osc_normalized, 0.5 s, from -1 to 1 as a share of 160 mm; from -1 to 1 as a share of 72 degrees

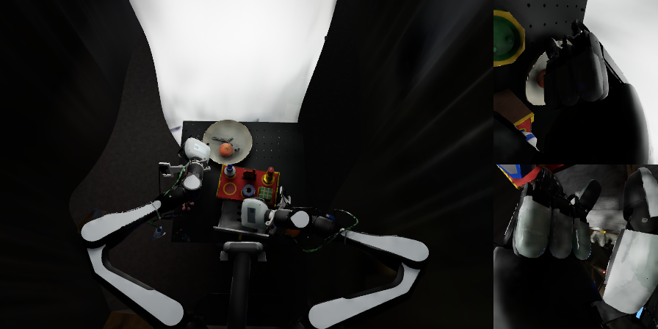R 312 -35 62, -13 4 -99, -24 -97 -1, 26, tips 40 97 68, 43 48 76, 23 76 1, 39 72 -12, 53 71 -25. L 493 219 72, -1 -3 -100, 99 -14 0, 86, tips 29 -129 78, 32 -18 89, 15 -76 10, 30 -76 -4, 44 -76 -15. Camera 64 6 1184, 37 0 -93, 3 -100 1

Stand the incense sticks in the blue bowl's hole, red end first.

[-0.107, 0.004, -0.086, -0.010, 0.014, 0.002, 0.51, 0.000, 0.000, 0.000, 0.000, 0.000, 0.000, 0.000, 0.000, 0.000, 0.000, 0.000, 0.000, 0.000, 0.000, 0.000, 0.000, 0.000, 0.000, 0.000, 0.000, 0.000, -0.94, 0.000, 0.000, 0.000, 0.000, 0.000, 0.000, 0.000, 0.000, 0.000, 0.000, 0.000, 0.000, 0.000, 0.000, 0.000]
